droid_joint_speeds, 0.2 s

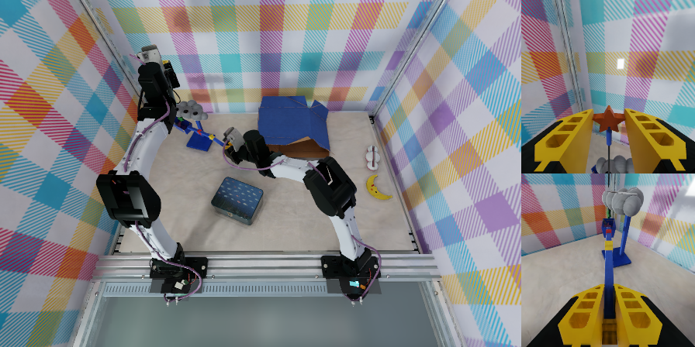R joints 44 126 87 19 -12 -6, 434 146 142, 53 78 -32, 83 -56 2, 11. L joints -2 105 100 6 -23 0, 564 345 413, 94 35 2, 35 -94 1, 39. Camera -109 0 850, 51 1 -86, 0 -100 -2

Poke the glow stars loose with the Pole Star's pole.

[0.01, 0.00, 0.00, 0.02, 0.02, 0.01, 1.00, 0.00, -0.02, -0.04, 0.03, 0.01, 0.01, 1.00]
